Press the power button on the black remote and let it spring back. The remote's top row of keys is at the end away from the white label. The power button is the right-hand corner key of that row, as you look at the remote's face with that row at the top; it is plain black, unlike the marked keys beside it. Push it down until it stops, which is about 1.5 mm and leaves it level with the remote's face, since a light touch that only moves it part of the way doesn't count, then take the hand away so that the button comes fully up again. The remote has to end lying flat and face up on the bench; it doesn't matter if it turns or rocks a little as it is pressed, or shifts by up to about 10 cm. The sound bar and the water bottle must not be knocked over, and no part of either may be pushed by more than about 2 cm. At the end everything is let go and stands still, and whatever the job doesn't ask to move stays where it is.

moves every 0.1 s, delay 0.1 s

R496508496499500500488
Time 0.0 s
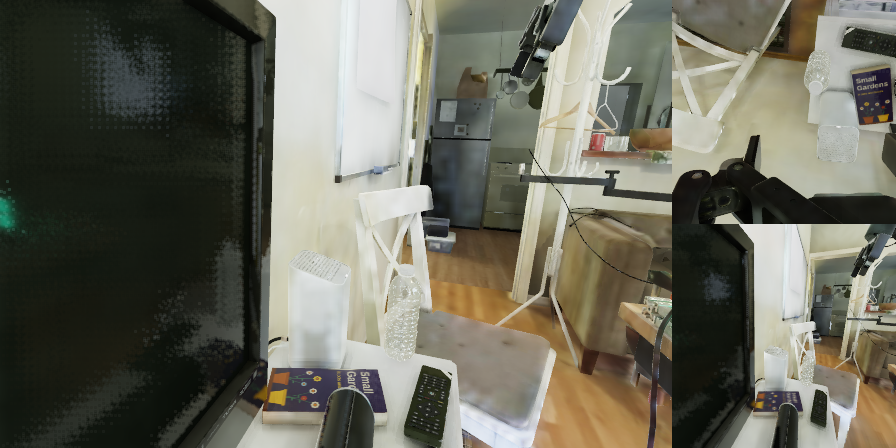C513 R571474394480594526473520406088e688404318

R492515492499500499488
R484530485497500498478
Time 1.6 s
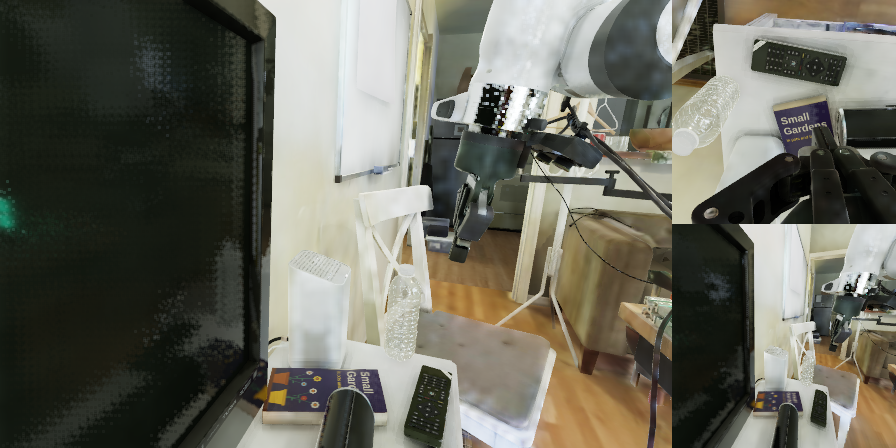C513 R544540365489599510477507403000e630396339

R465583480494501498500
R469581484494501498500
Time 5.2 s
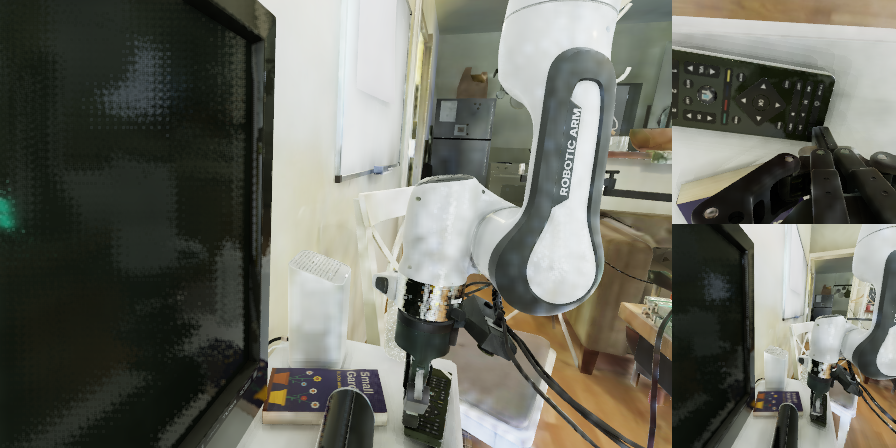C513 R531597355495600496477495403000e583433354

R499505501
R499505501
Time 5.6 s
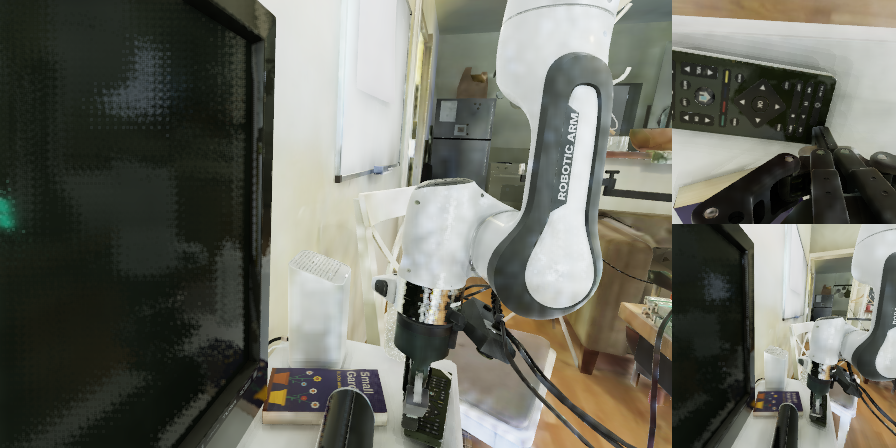C513 R531598355495600496477495403000e583434354

R499503501
R499503501
R499503501
R500503501
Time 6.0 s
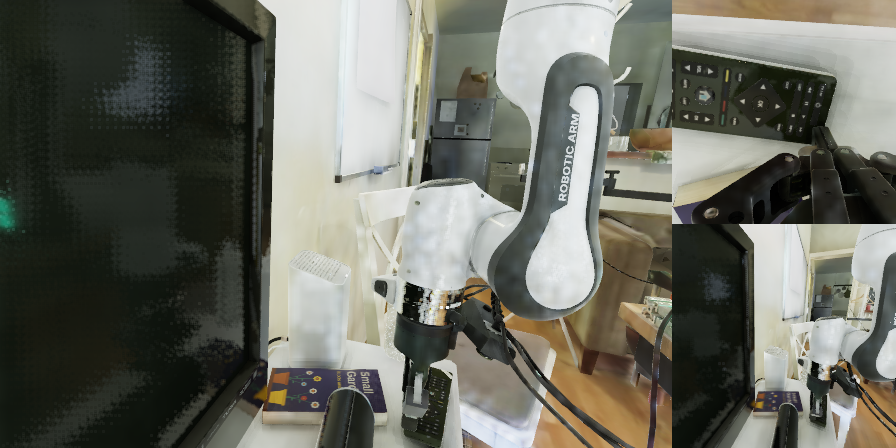C513 R531598355495600496477495403000e582434353

R500503501
R500502501
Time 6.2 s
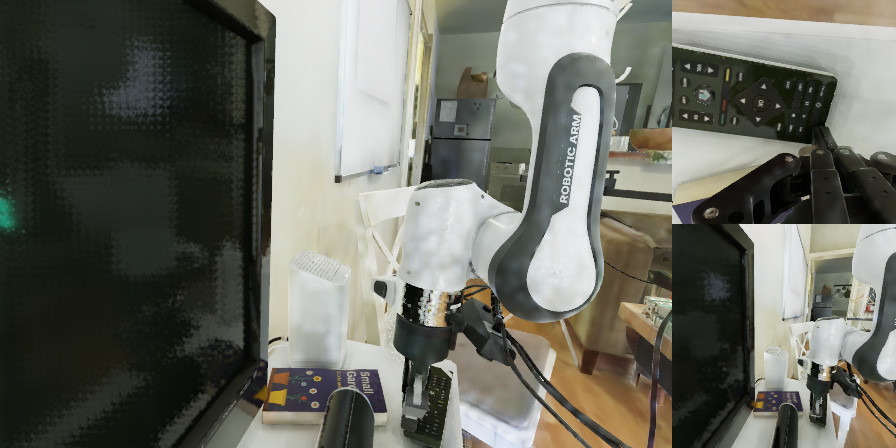C513 R531598355495600497478496403000e582434353

R501502502
R501502502
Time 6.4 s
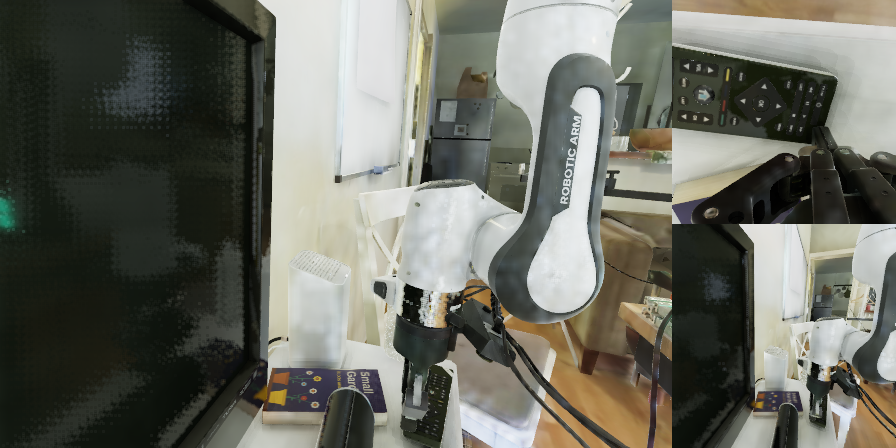C513 R530598355495600497478496403000e582434352

R501502502
R501497502
R501493502
R504480501
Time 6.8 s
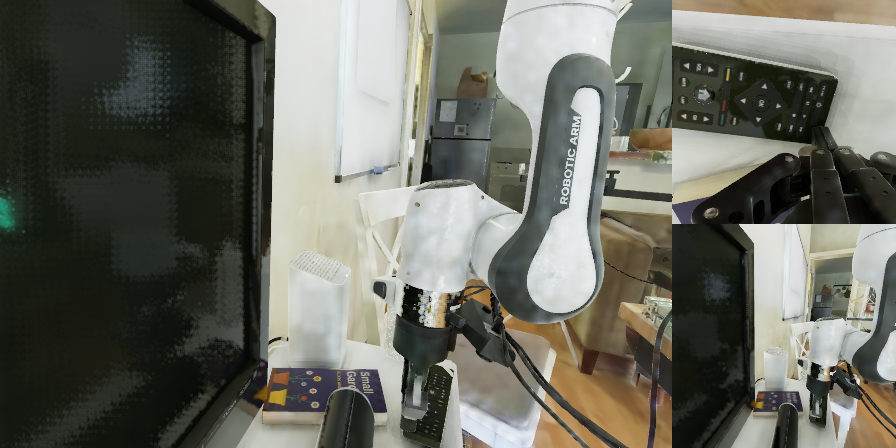C513 R530598355495600497478496403000e582434352

R507467500
R515450498500501499540
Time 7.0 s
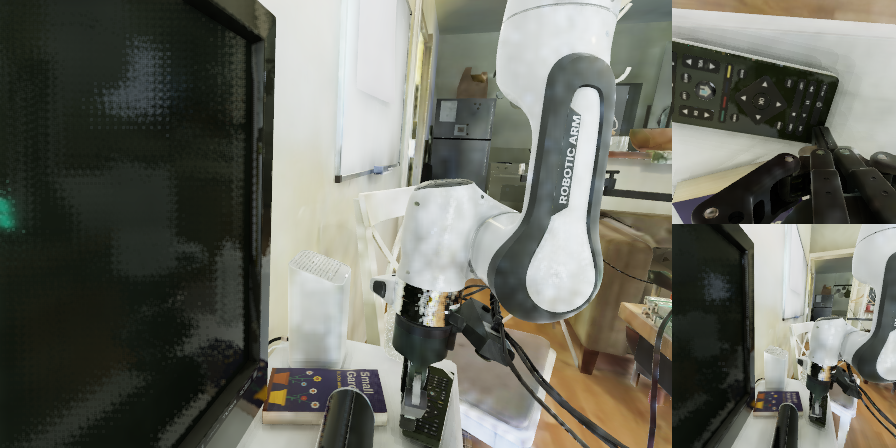C513 R530597355495600497478496403000e582434352

R526437495500501499540
R534435492499501498540
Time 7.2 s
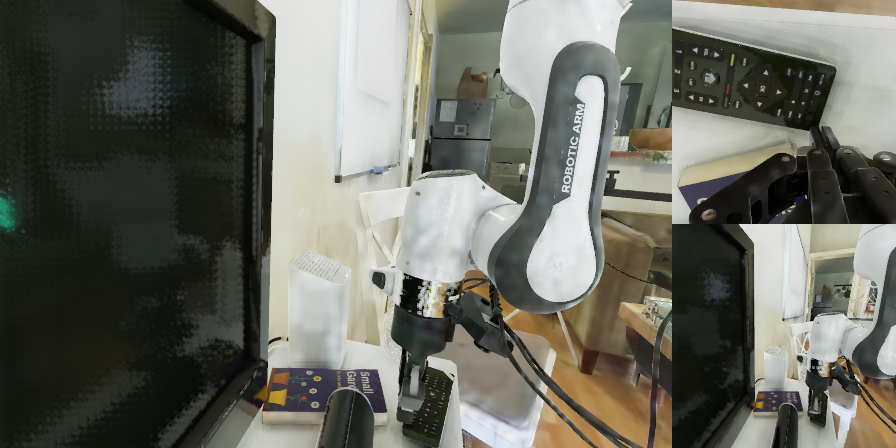C513 R529593356493600498478496403009e584431352

R540437490499501497540
R535453492499501497540
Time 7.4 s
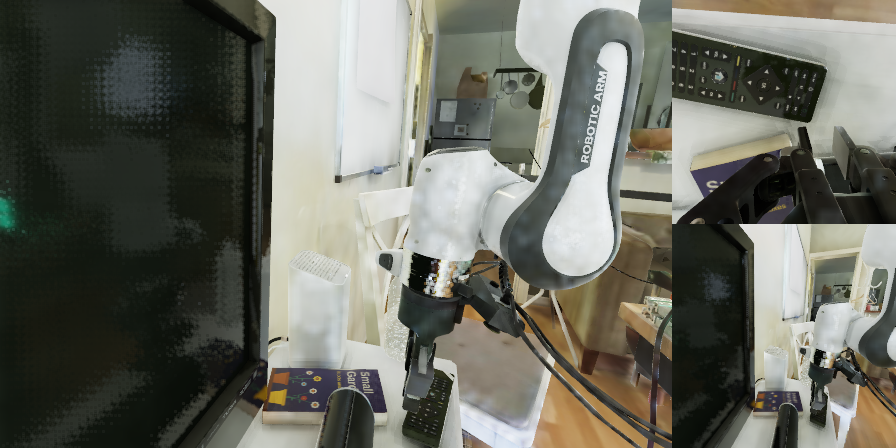C513 R531586355493600498478497403027e588424350

R529468495499501497540
R522479496499501497540
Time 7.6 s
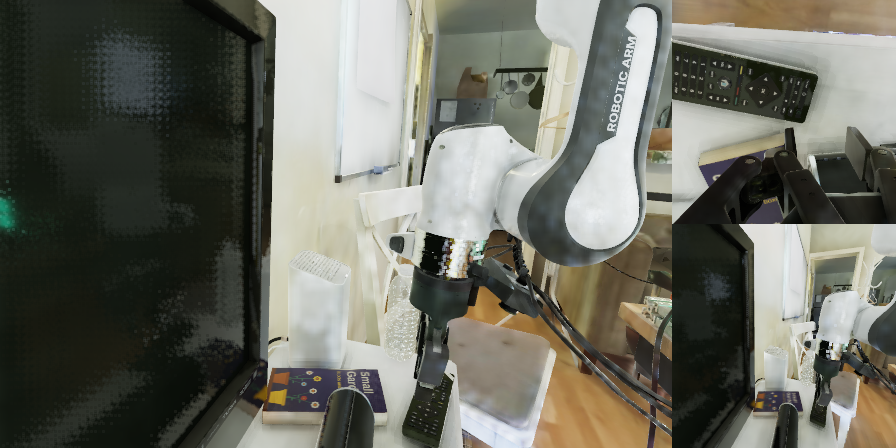C513 R534580354493600498478497403046e593419349

R518486497499501497537
R515489497499501497528
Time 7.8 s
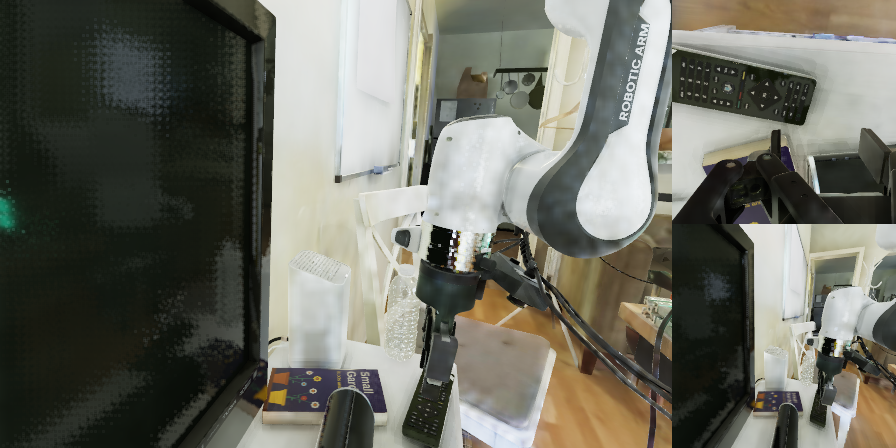C513 R536579354493600498478497403064e594418349

R514489498499501497519
R511489499499501498510
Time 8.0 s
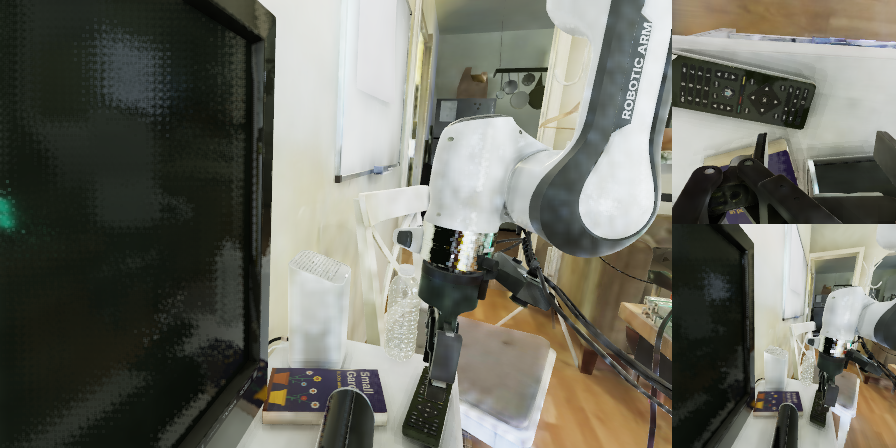C513 R536579353494600498478497403078e595417349

R507490499
R504494500
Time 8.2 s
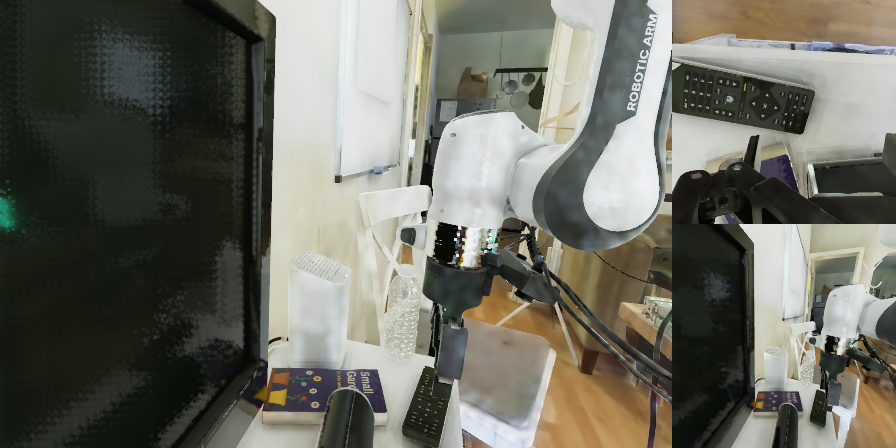C513 R538577353496600497477496403088e596416349

R502498499
hold
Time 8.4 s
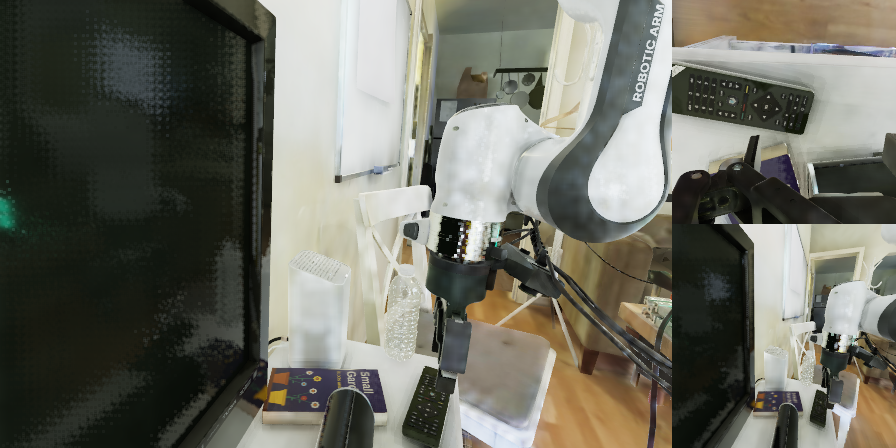C513 R539576353496600497477496403088e598414349

R499503499
R498503500
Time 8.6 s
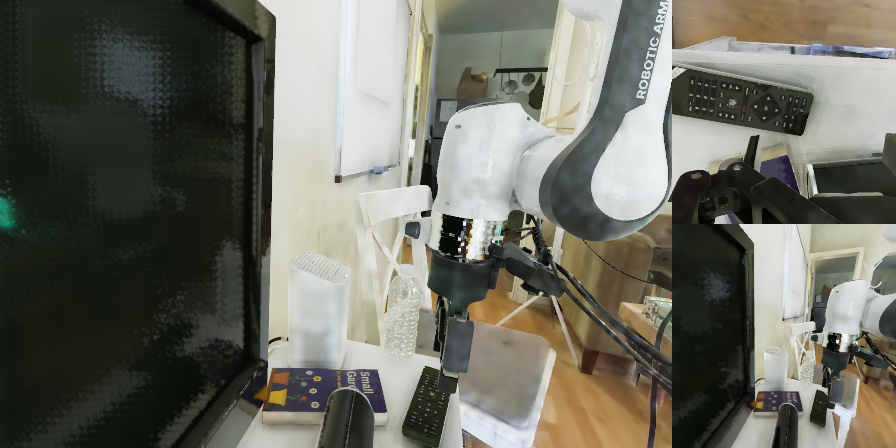C513 R540575353496600497477496403088e598414349

R497503500
R497503500
R497503500
R497503500
R497503500
R497503500
R497502500
R497502500
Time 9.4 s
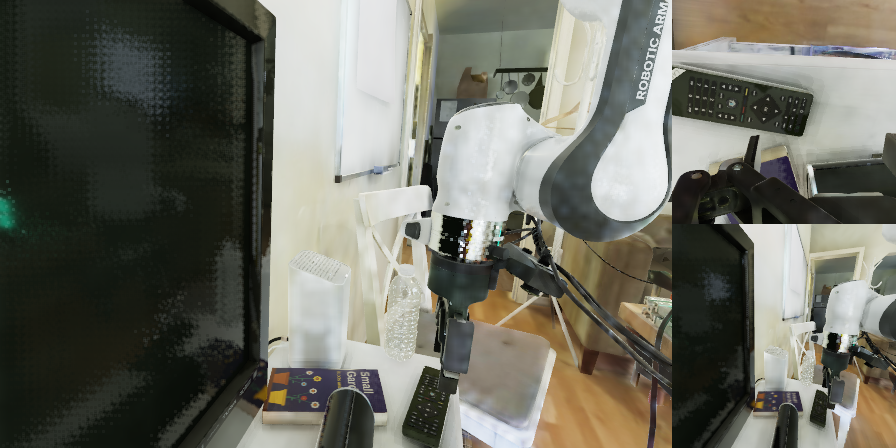C513 R540576353496600497477496403088e598414349

R498501500
hold
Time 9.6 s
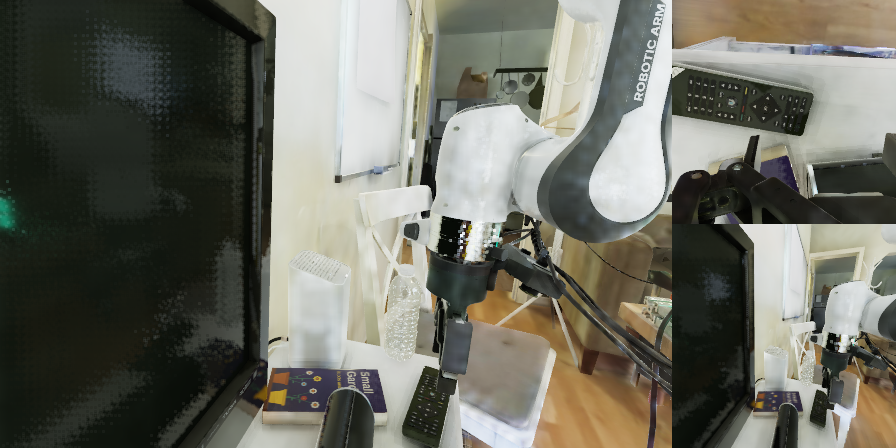C513 R539576353496600497477496403088e598415349

hold
hold
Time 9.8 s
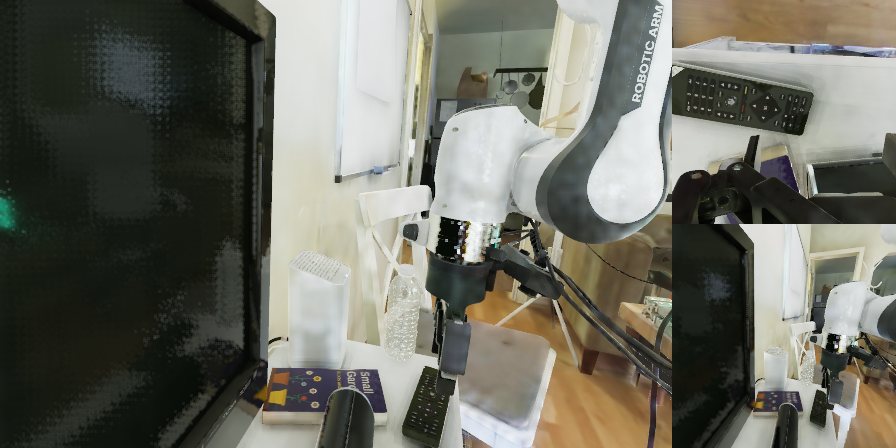C513 R539576353496600497477496403088e598415350

hold
hold
